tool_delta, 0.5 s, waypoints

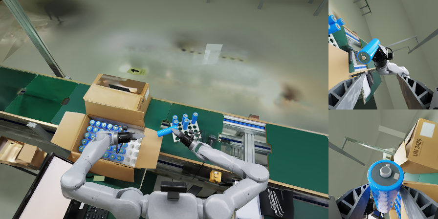R 50 1034 542, -81 -9 59, 10 95 28, 39. L -133 1007 478, 99 5 10, 8 -94 -33, 52. Camera 1354, 0 83 56, 100 0 0

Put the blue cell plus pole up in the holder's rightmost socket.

R611590453459484446461 L483503431501503500513
